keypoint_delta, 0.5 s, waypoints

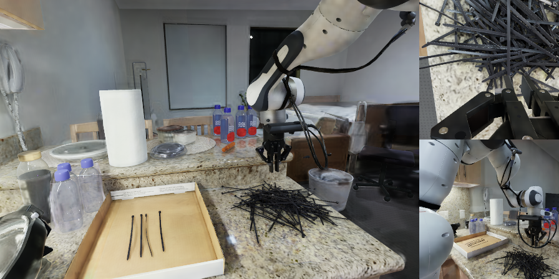R 235 305 760, 4 100 -8, -98 3 -17, 18. Camera 408, -1 24 97, 100 2 0

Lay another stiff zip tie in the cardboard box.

R503509508490502502499500502
